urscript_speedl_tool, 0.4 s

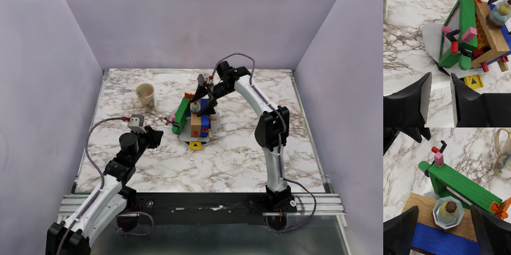R 25 756 535, -90 31 -30, -32 0 95, 76. L -137 790 427, 37 25 90, 87 -42 -24, 27. Camera 951, 1 87 50, 100 -1 0

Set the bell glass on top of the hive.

speedl(in_tool([0.000, 0.005, 0.000, -0.01, 0.00, 0.00]), a=5) # right
rq_move(189) # right
speedl(in_tool([0.000, 0.000, 0.000, 0.00, 0.00, 0.00]), a=5) # left
rq_move(170) # left
